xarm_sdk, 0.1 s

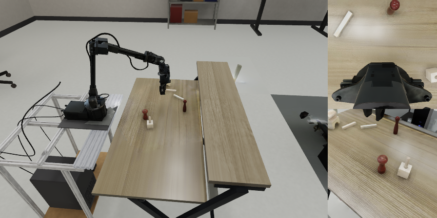R 322 97 111, 6 -4 -100, 3 -100 4, 31. Camera 399 -737 671, -7 77 -63, 100 8 -1
arm.set_servo_cartesian([322.2, 97.4, 110.8, 177.8, -3.6, 1.7])
arm.set_gripper_position(520)

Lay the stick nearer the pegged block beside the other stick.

arm.set_servo_cartesian([344.1, 123.1, 96.7, 178.7, -3.0, -6.9])
arm.set_gripper_position(511)
